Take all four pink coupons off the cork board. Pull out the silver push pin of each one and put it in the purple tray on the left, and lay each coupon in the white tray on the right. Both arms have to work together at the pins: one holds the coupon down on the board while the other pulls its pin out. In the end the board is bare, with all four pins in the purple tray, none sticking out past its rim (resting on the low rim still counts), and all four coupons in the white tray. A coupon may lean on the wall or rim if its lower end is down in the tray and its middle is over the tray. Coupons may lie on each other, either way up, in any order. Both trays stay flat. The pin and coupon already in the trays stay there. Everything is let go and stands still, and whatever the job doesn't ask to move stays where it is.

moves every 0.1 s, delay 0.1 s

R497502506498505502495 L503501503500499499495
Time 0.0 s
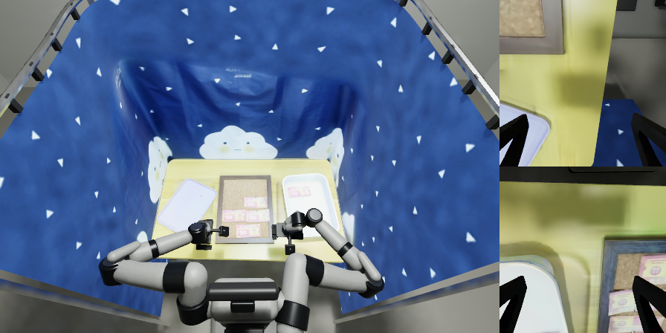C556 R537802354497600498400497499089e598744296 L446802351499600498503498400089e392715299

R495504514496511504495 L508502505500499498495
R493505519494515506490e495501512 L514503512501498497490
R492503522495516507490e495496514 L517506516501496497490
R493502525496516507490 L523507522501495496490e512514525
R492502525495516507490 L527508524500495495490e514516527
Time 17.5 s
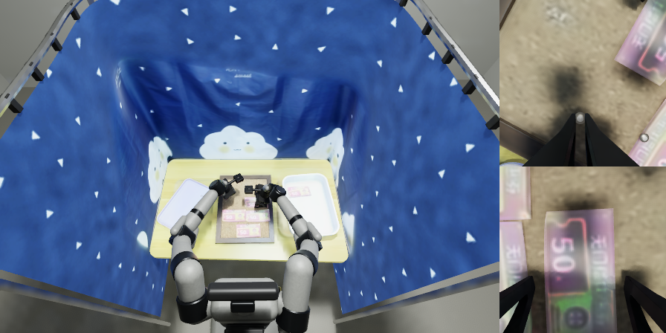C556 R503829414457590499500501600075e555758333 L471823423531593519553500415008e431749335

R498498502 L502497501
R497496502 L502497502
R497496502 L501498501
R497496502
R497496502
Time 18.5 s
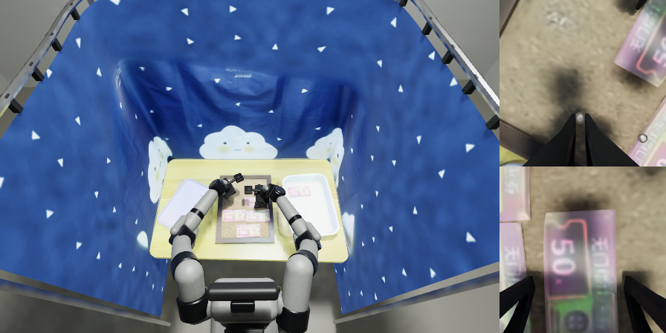C556 R502830414457590499500501600075e554758333 L472822423532593520552500415008e431749335

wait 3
R500502500500498499500
R500504500500496499500
R500505500500496500500
R499506498
R501506499
R501505499
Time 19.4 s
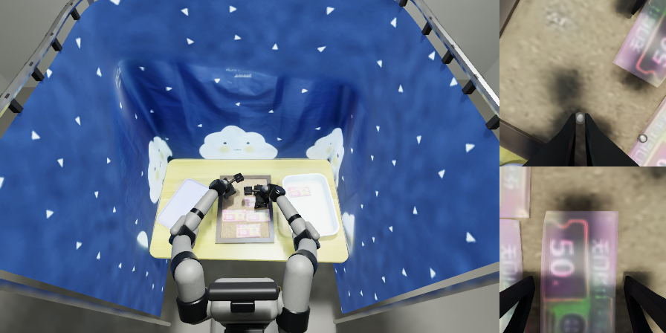C556 R502831414458591498495500600075e553758334 L472822423532593520552500415008e431749335

R500504500
R500504500
R500505499
R501505499
R500500500
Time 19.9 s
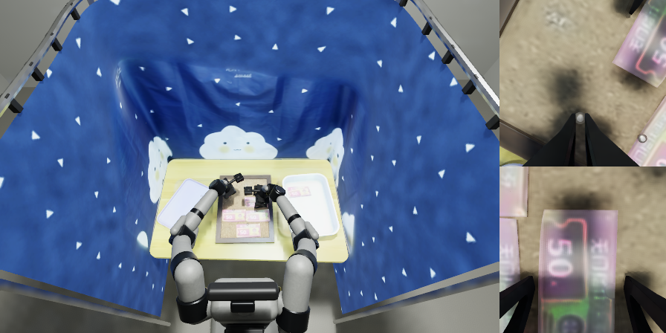C556 R502832415458591498494500600075e552758334 L472822423532593520552500415008e431749335

hold
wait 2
R500502499500500500495
R500501500500500500495
R500500500500500500490
R500501500500500500490
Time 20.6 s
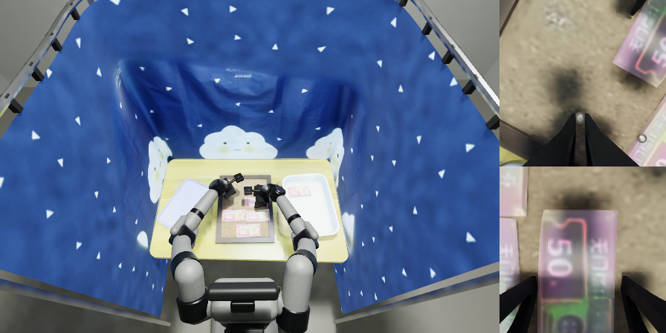C556 R502832415458591498494500600068e552758334 L472822423532593520552500415008e431749335

R500500500500500500490
R501500500500500500490
R500500500500500500490
R500500500500500500490
R500500500500500500495
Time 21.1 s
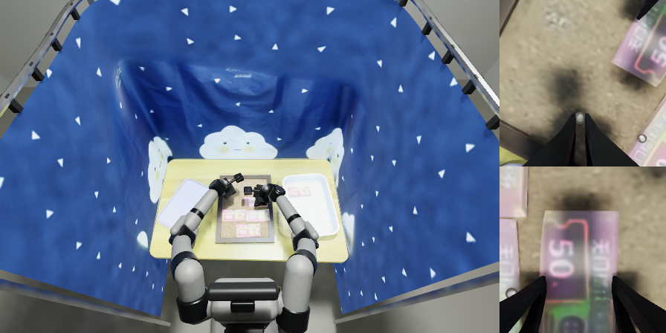C556 R502832415458591498494500600054e552758334 L472822423532593520552500415008e431749335

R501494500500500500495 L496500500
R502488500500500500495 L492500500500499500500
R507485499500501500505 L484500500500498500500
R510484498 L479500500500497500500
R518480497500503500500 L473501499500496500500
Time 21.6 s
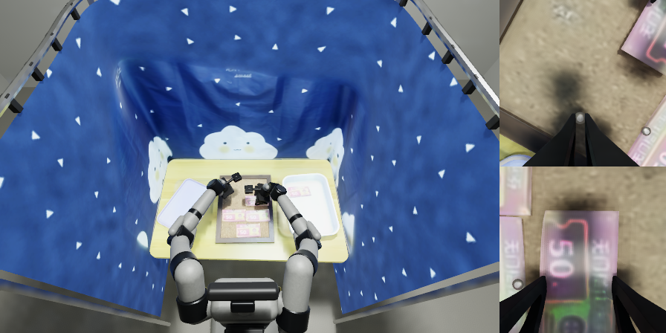C556 R503828415457590499495499600054e555757333 L468821423532593521553500415008e429749334

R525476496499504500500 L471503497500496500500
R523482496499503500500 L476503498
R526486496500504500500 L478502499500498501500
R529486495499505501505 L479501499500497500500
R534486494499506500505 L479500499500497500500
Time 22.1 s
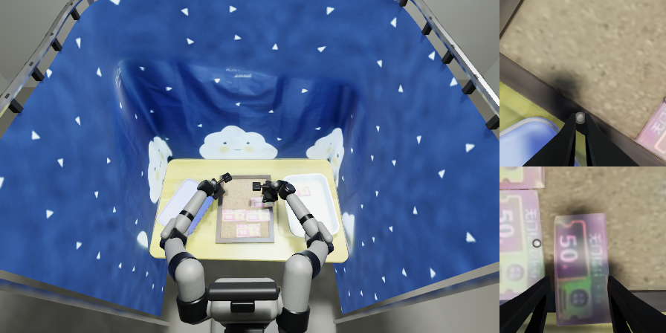C556 R514818414457590501500499600047e565754330 L456821423530593522558500419008e423749332

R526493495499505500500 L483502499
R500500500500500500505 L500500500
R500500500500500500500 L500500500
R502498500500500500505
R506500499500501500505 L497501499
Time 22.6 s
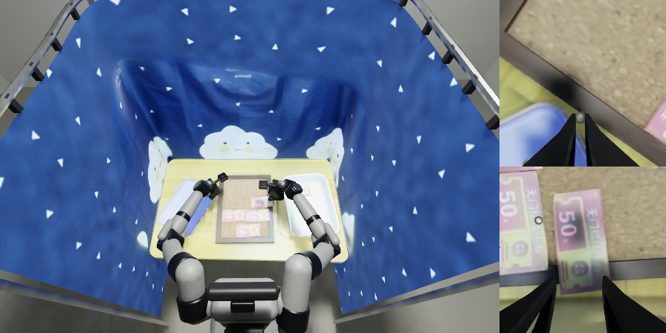C556 R522815414458591503505499600038e570752327 L452821423530593523560501420008e421748330

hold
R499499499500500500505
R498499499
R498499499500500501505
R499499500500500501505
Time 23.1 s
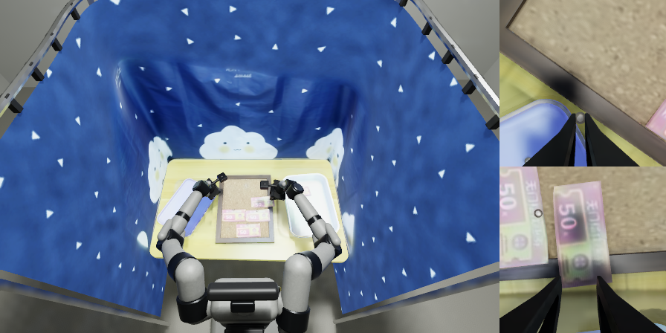C556 R523815414459591503505499600028e571752327 L451821422529593523560501420008e420748330

hold
R500500499500500500505
hold
R500500499499500500505
R500501500499500500505
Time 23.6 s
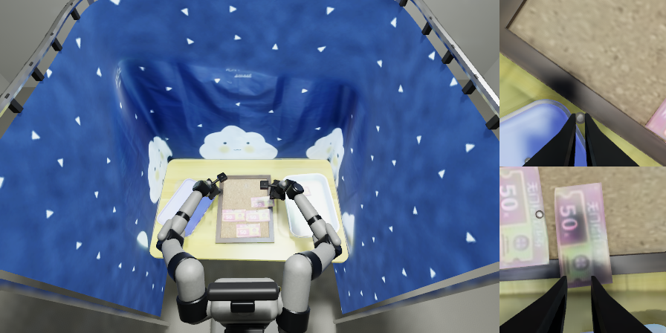C556 R523815413458591503505499600019e571752327 L451821422530593523560501420008e420748330

hold
R500500500500500500505
hold
R500500500500500500505
R500500500500500500505
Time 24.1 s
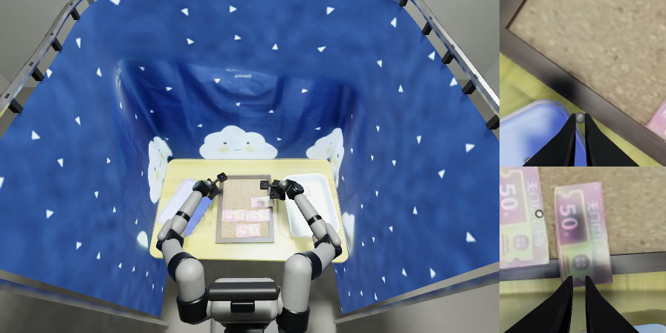C556 R523815413458591503505499600009e571752327 L451821422530593523560501420008e420748330

hold
R500500500500500500505
hold
R500500500500500500505
R500500500500500500505
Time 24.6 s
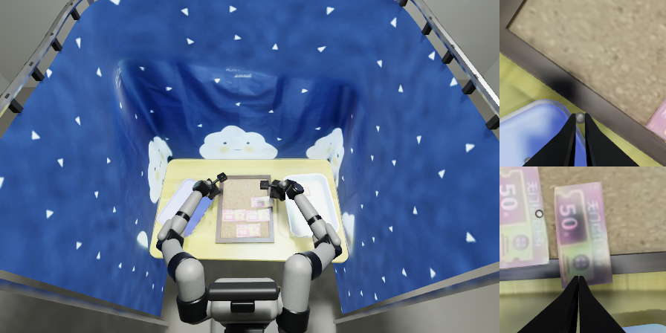C556 R523815413458591503505499600000e571752327 L451821422530593523560501420008e420748330

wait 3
R493505501500498500540
R486511502500496500540
R482516503500494500540
R483518503499494500540
R485517501499496500529
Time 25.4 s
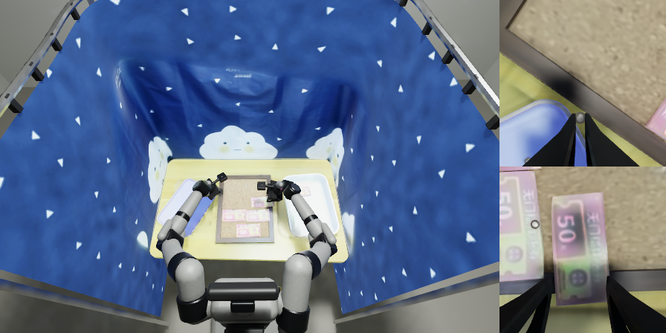C556 R518820414457590501501500600053e567754329 L451821422530593523560501420008e420748330

R488512501500497500512
R490509502500496500500
R495507502
R497506501
R498505501
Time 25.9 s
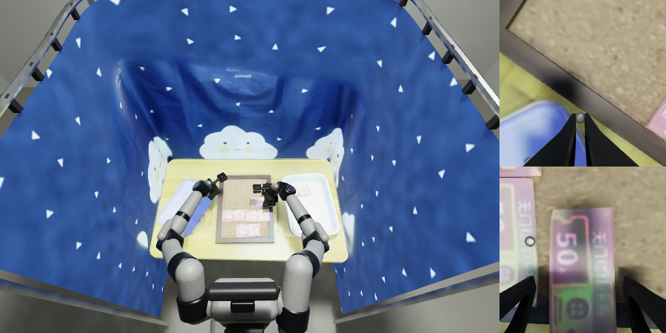C556 R513826414457590497496502600073e561756331 L451821422530593523560501420005e420748330

R499506501 L500500500500500500496
R500506501
R500506501
R500505502 L500500500500500500505
R500506502
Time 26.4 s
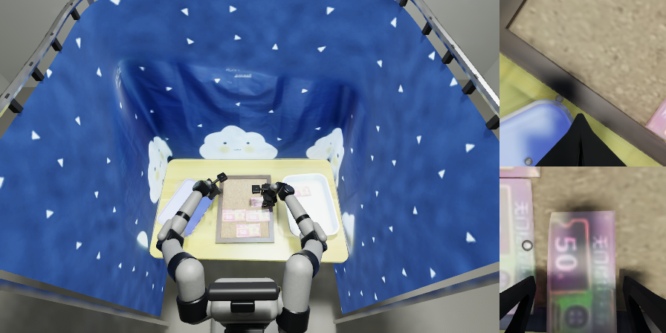C556 R512828414457590496495502600073e559756332 L451821422530593523560501420000e420748330

R500505501
R501503501
R501502501
R501501501
R501501501
R502501501
hold
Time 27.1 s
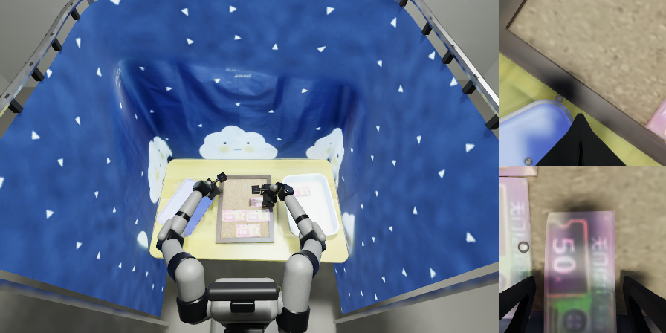C556 R512829414457590496495502600073e558757332 L451821422530593523560501420000e420748330

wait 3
R500501500
R500503500
R500505500
R500506500
R499504499
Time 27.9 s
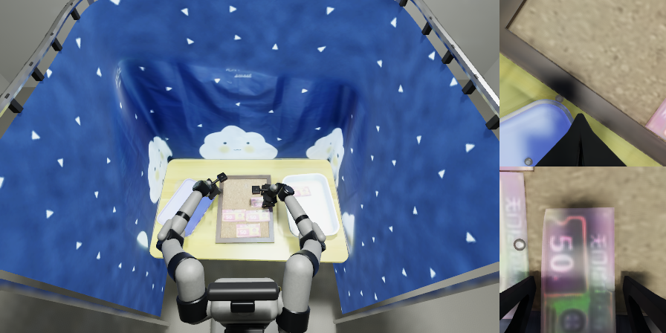C556 R512830415458590497495501600073e558757332 L451821422530593523560501420000e420748330

R499503499
R499503500
R499503500
R499504500
R499504500
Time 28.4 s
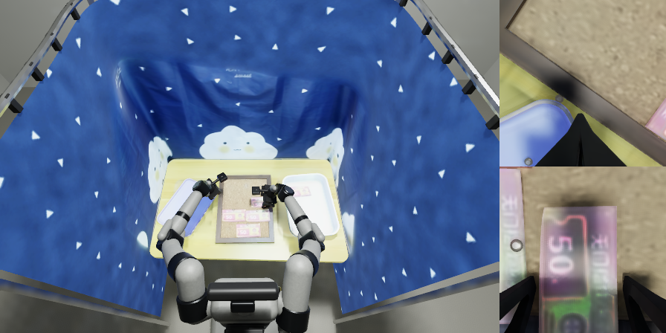C556 R512831415458590497495501600073e557758332 L451821422530593523560501420000e420748330

R499504499
R500500500
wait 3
R500500500500500500495
R500500500500500500495
R500500499500500500490
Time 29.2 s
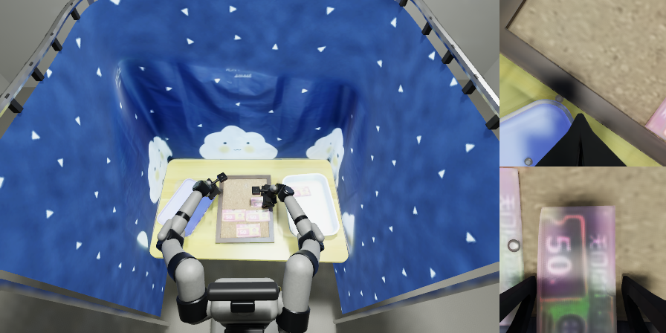C556 R512832415457590497495501600070e557758332 L451821422530593523560501420000e420748330

R500500499500500500490
R500500500500500500490
R499500500500500500490
R499500500500500500490
R500500500500500500490
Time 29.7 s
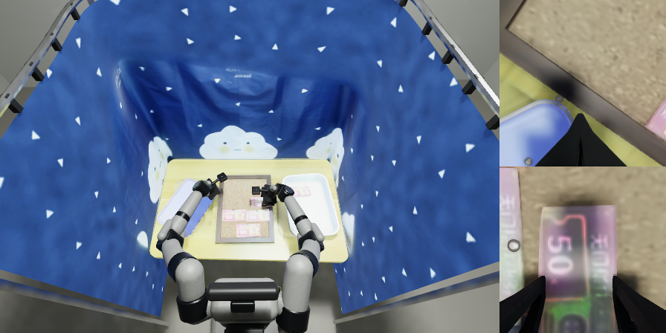C556 R512832415457590497495501600055e557758332 L451821422530593523560501420000e420748330

R500500500500500500495
R500494500500500500495 L499501498500495500514
R500489500500500500495 L498502497501490500507
R504484500500501500505 L496504496501488500500
R505484498 L494505495501487500500
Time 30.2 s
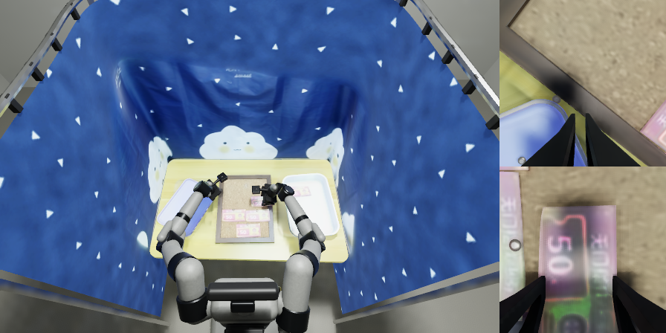C556 R512829415457590498496500600055e559757332 L452821422529592526566501425007e420750329

R513476499500503500500 L494505494501487500500
R518469498500505500500 L496505494500488500500
R515478499500503500500 L497505496500492501500
R521486497500504499500 L497504497500494501500
R527487494499506500500 L500501497500493499500
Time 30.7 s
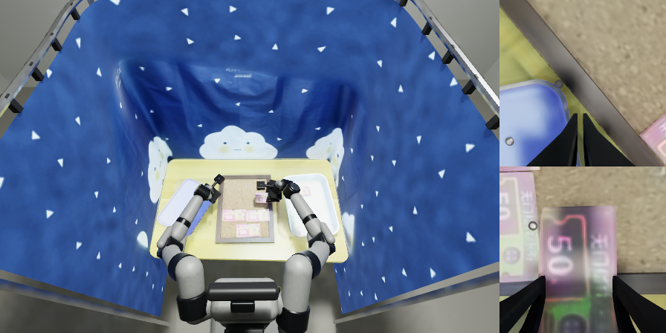C556 R518818415457590501501499600055e567754329 L450823419523592532579502438005e419757326

R535488493499506500500 L498501497500491500500
R538496493499507500500 L498503496500491500500
R538499493499507500500 L500504496500492500500
R537502492499507500500 L499504496501492500500
R537502493499507500500 L499503496501491500500
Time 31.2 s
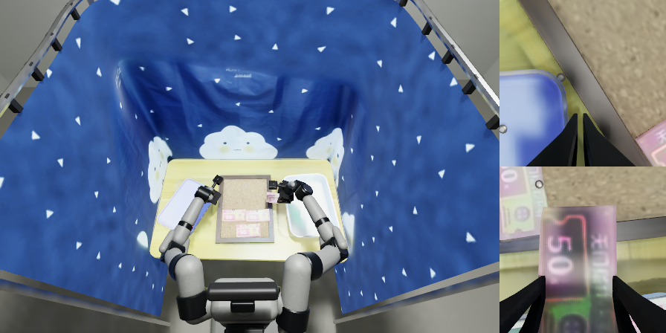C556 R535815412458590504511500599055e577751323 L449824418519591536586502450005e421763324

R537501494500506500500 L500504495500491500500
R536500494500506500500 L500504495500492499500
R536500494500506500500 L500503495500492499500
R535500494500506500500 L498503495500492500500
R535500494500506500500 L499504495500492500500
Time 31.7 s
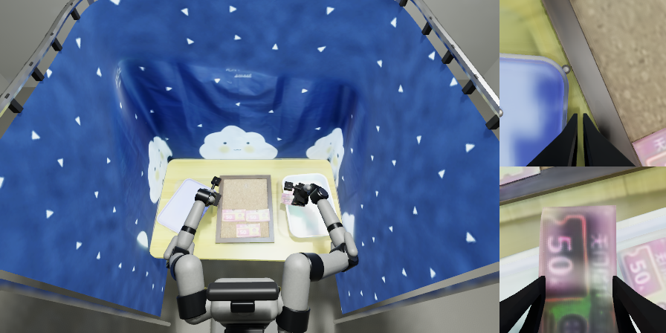C556 R554815409459591508522501597055e584749317 L448825417514590540593502463005e425770320

R535504494500506501500e509503488 L500504495500491500500
R535508494500506501500e507505489 L499504495500491500500
R534513491499506500500 L501503495500492499500e509509496
R522524493499503500500 L499503495500490499500e512510495
R509534496 L496503496500489500500
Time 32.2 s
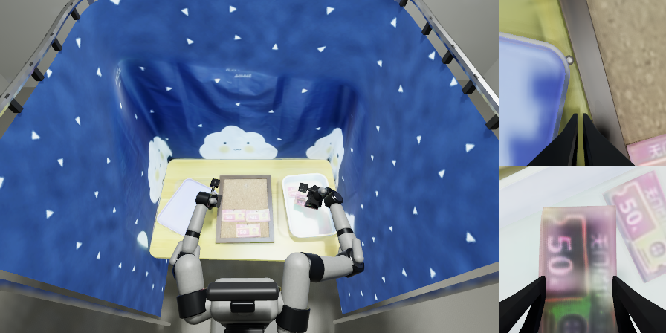C556 R571818407460591513532501595055e587750312 L448826415509590543597501478005e430777317

R501524499 L500503496499493500500
R497516499 L501504495500493500500
R499513501 L496502495501489501500
R501513502 L496504493500488500500e532515492
R500511502 L500506493499489499500e534513493
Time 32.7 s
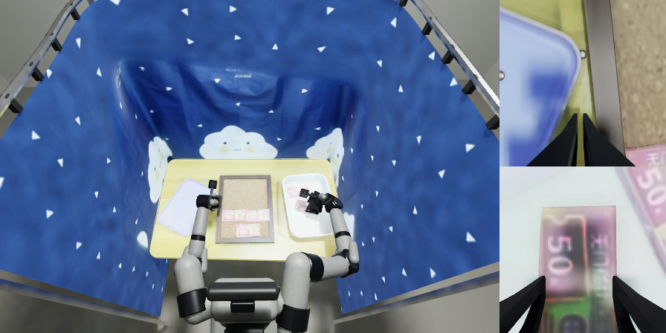C556 R572829406460591512532502595055e585754313 L446827413501589546600501494005e438782315

R500506502501500500522 L503504496499494498500
R500501502501500500522 L502502497
R501499502501500500514 L497500498
L497499499
L497500499
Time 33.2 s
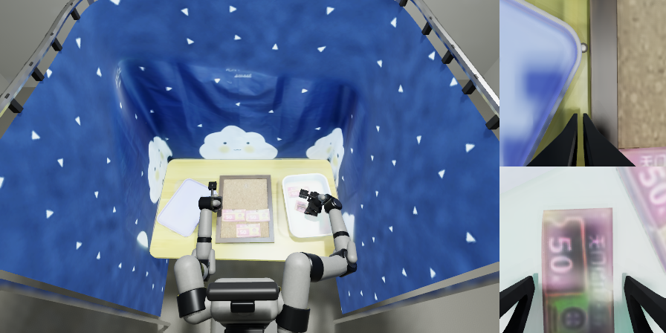C556 R572831406460591513532501595076e583755314 L448828412501589546600499501005e446785313

L497500499
L497500499
R500491500 L498501499
R500482500
R500475500
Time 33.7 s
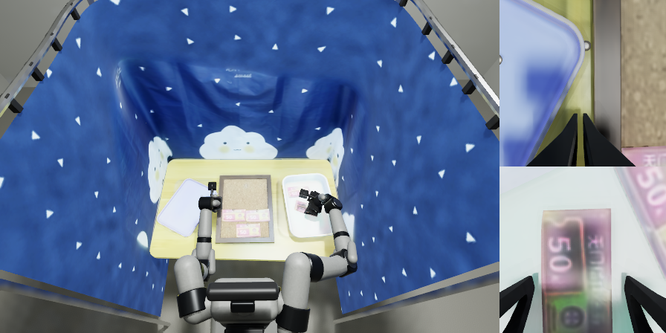C556 R572829406460591513532500595076e584755313 L447828412500589545600499501005e446785313

R501476499
R500477500 Le508502499
R499481500 Le509502499
R499484499 L506499500
R499489499 L503500500
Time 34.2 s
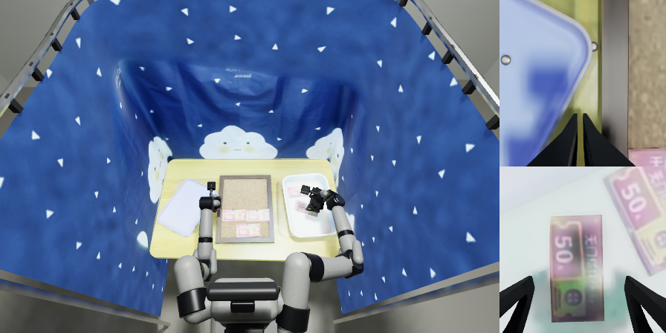C556 R573820407460591514532500595076e587750312 L446828412498589545600501502005e448785313

R499491499
R498491499
R498490499
R498491499
R498492499
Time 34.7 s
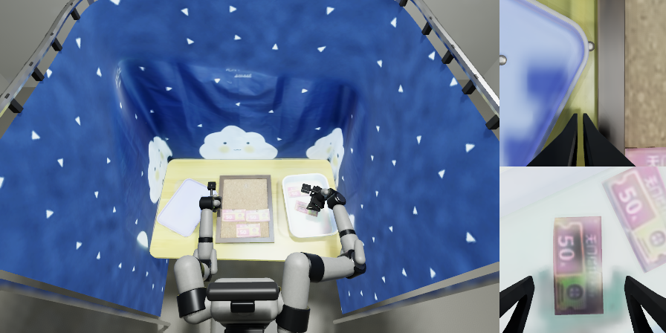C556 R573817406460591514532500595076e589749311 L446828412499589545600500502005e448785313

R498492499
R498492500
R498494500 Le505501499
R498495500 Le505501499
R498496499 L502500500
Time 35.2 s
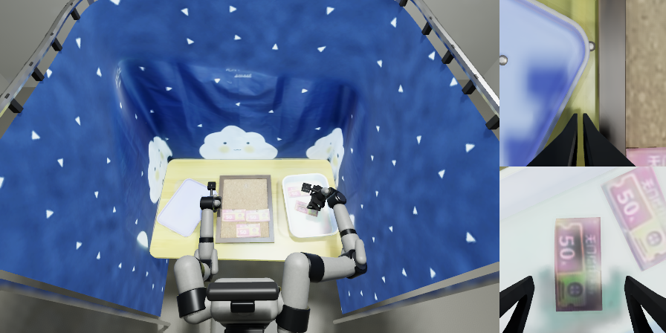C556 R573815407460591514532500595076e589748311 L446828412499589545600501502005e449785313

R498497499
R498497499
R498497499
R499498500
hold
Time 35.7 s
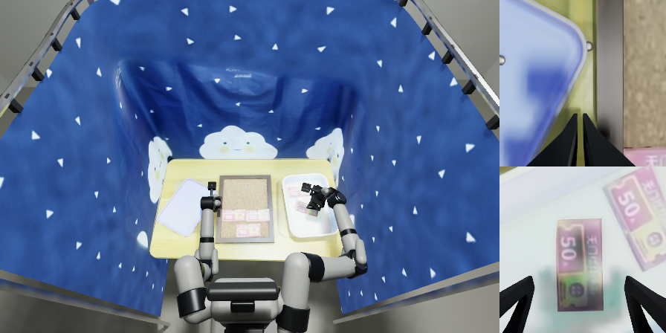C556 R573814406460591513532500595076e589747311 L447828412499589545600500502005e449785313

hold
hold
hold
L499505500
L498509500
L497511500
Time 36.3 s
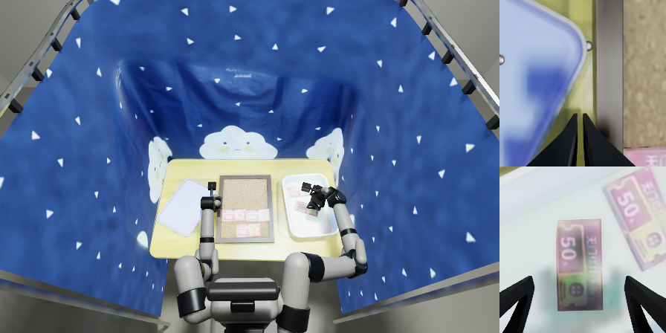C556 R573814406460591513532501595076e589747311 L447828412499589545600500502005e449786313

L496513499
L494510500
L493507500
L492504501
L491502501
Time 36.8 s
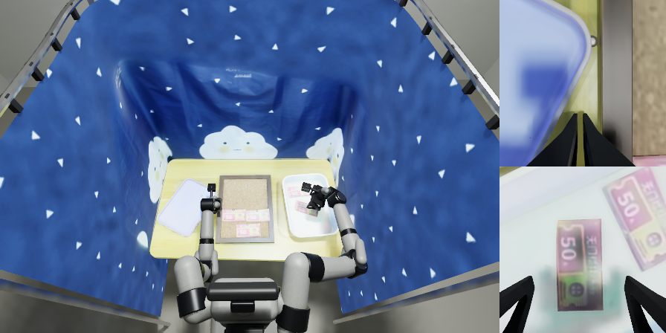C556 R573814406460591513532501595076e589747311 L446832412500589545600499502005e449786312

L490502500
L490501501
L492500501
L493500502
L495496502
